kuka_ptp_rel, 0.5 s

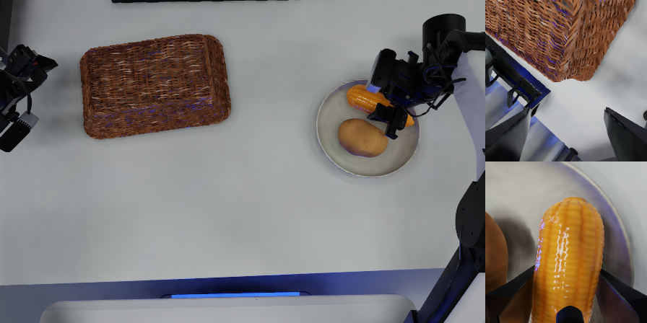R joints -5 123 94 -57 -20 -72, 425 -287 23, 8 33 -94, 92 -39 -6, 43. L joints 9 98 74 -28 25 150, 449 299 139, 59 -32 -74, -32 75 -58, 62. Camera 130 -33 788, 24 0 -97, -2 -100 -1

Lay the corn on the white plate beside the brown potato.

R: PTP_REL {A1 -0.01, A2 0.09, A3 0.08, A4 0.00, A5 -0.04, A6 -0.01}
R: GRIP(0.5)
L: GRIP(60.9)
